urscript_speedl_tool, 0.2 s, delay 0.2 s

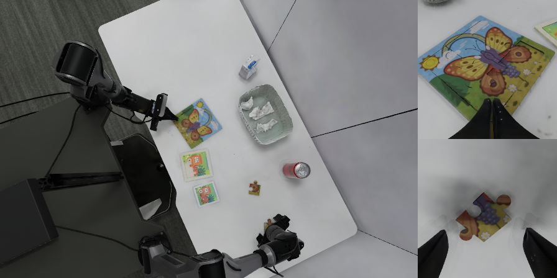R 229 1002 -216, -2 100 -1, -70 -2 -71, 72. L -128 1001 198, 75 62 -22, -28 0 -96, 0. Camera 1032, 1 99 12, 100 -1 0

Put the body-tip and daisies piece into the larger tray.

speedl(in_tool([0.021, 0.002, 0.012, -0.02, -0.01, 0.00]), a=5) # right
rq_move(70) # right
speedl(in_tool([-0.032, 0.001, -0.003, 0.00, -0.13, 0.00]), a=5) # left
rq_move(255) # left
